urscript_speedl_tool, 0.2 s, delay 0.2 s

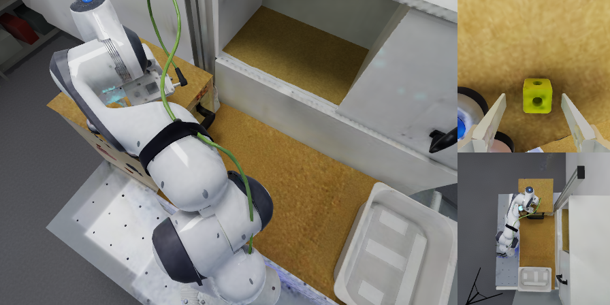R -271 647 469, 1 100 -1, 86 0 51, 65. Camera 926, 1 90 44, 100 -1 0

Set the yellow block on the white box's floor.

speedl(in_tool([-0.001, -0.001, 0.010, 0.02, 0.00, 0.03]), a=5)
rq_move(44)
